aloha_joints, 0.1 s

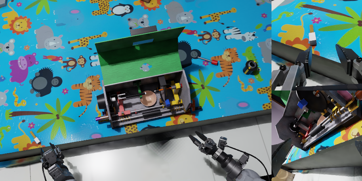R joints -74 47 -14 65 97 20 -55, 349 -211 309, 79 61 -10, 28 -50 -82, 100. L joints 85 -73 -31 -89 -28 4 -23, 406 436 273, 73 40 -55, 45 -89 -4, 39. Camera 105 84 1605, 35 -6 -93, -17 -99 0
[1.488, -1.281, -0.536, -1.545, -0.491, 0.070, -0.403, 0.39, -1.292, 0.815, -0.240, 1.127, 1.697, 0.356, -0.967, 0.99]

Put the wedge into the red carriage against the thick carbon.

[1.471, -1.286, -0.553, -1.524, -0.513, 0.072, -0.405, 0.40, -1.292, 0.815, -0.240, 1.127, 1.697, 0.356, -0.967, 1.00]
